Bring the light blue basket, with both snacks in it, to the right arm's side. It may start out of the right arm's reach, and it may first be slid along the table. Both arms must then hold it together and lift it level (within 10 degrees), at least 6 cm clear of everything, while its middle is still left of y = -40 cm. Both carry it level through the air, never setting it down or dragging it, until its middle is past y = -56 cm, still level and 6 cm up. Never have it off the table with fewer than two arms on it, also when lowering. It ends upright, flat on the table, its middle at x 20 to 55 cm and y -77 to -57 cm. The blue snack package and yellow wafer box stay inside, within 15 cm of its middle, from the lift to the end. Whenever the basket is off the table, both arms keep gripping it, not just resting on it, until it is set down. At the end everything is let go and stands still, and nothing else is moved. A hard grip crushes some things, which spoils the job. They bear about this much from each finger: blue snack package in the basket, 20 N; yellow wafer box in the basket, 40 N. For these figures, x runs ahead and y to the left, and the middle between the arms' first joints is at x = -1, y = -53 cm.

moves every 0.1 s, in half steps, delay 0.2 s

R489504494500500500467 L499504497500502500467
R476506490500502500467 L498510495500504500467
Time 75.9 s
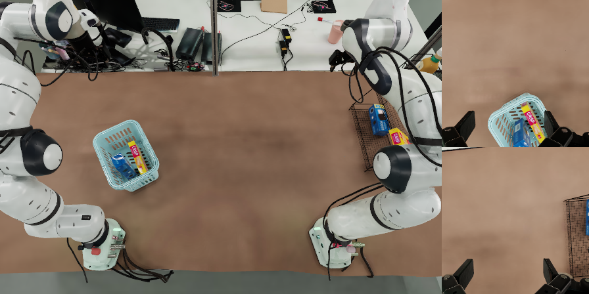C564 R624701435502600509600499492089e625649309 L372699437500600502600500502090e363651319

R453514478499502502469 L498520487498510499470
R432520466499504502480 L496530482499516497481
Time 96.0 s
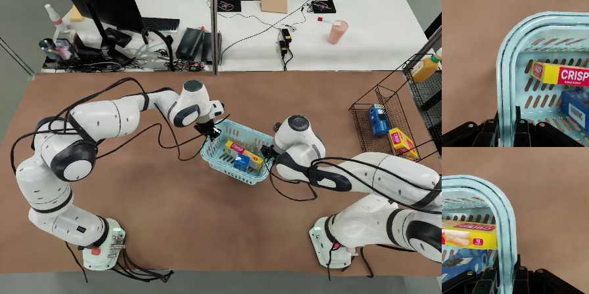C564 R555770361491600503588509454019e628647278 L487772391514598490589483459019e389661330

R495526518507496508490 L495512527509494505490
R496518516507496508490 L493504526509492505490
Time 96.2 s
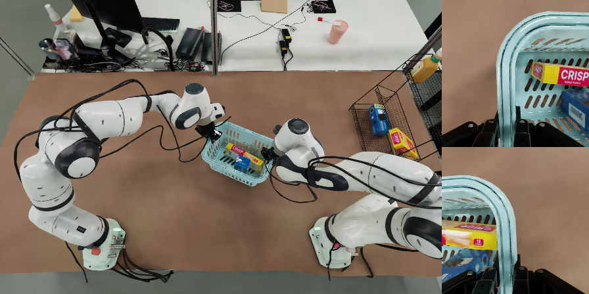C564 R555773361491600503588510454019e627647280 L487775391514598490589483459019e389662331

R496510516508496506490 L494496524509492505490
R497504514508496506490 L494490524509492505490
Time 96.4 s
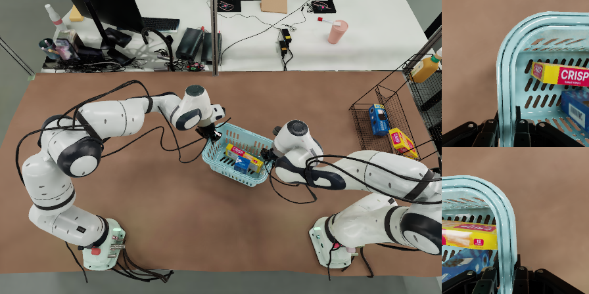C564 R555776362491599503588510454019e626647282 L487778391514598490589483459019e390663332

R495504513506498506490 L495494522509492505490
R496508512506498506490 L495498522509492505490
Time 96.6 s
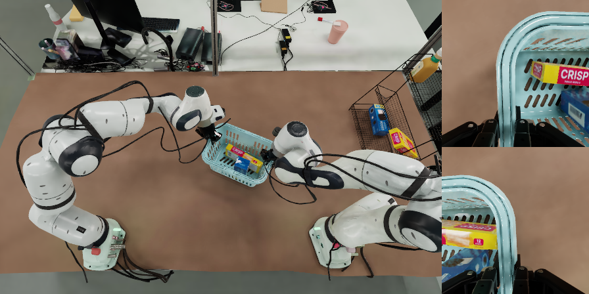C564 R555777362490599504588510454019e625647283 L487778391514598490589483459019e390663332

R496510512506498506490 L495502522509492505490
R496514512506498506490 L495508522509492505490
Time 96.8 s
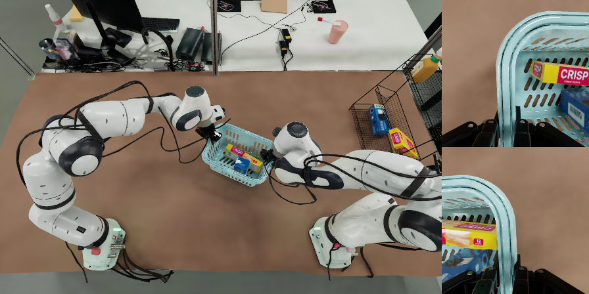C564 R555777362490599504588511454019e625647283 L487778392514599490589483458019e390663332

R497518510504498505490 L496512520509492505490
R497524510504498505490 L496518520509492505490
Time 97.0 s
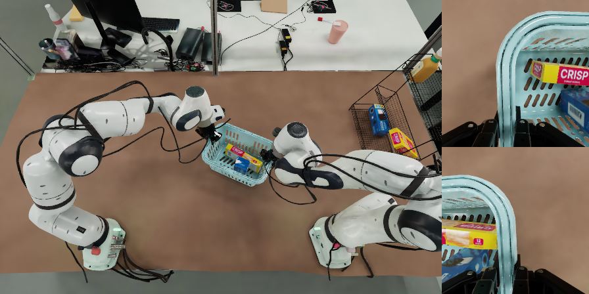C564 R555777362490599504588511454018e625647283 L487778392514599491590483459019e390663332

R497524510504498505490 L496518520509492505490
R497524510504498505490 L496518520507492504490
R497524510504498505490 L496518520507494504490
R497524510504498505490 L496516520507494504490
R497524510504498505490 L496516520507494504490
R497524510504498505490 L496516520507494504490
R497524510504498505490 L496516520507494504490
R497524510504498505490 L496516520507494504490
R497522510504498505537 L496516520507494504538
R497522510504498505537 L496514520507494504538
R497520510504498505537 L496514520507494504537
